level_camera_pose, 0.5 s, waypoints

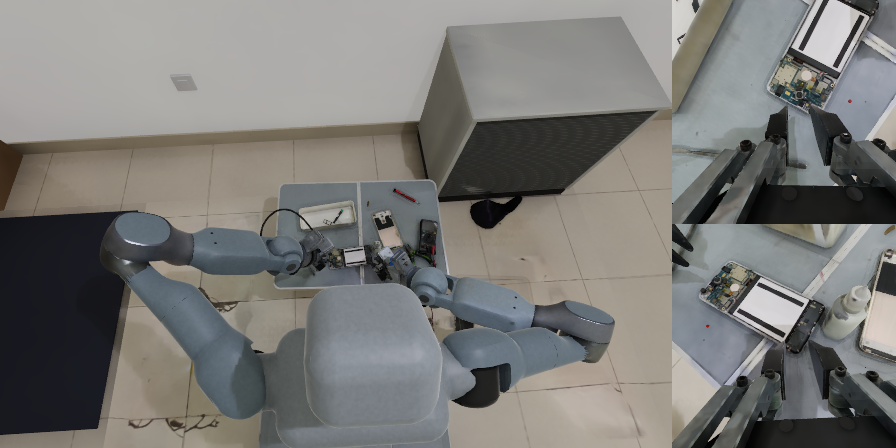R 115 1160 369, -41 77 48, 76 0 65, 22. L -45 1148 375, 34 91 25, 59 1 -81, 20. Camera 1202, -1 92 40, 100 1 0
R529790342459577548576500565022 L489787344534591525559501419020

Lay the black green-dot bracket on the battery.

R551781345458577548576500565022 L493780368528591532574500433021
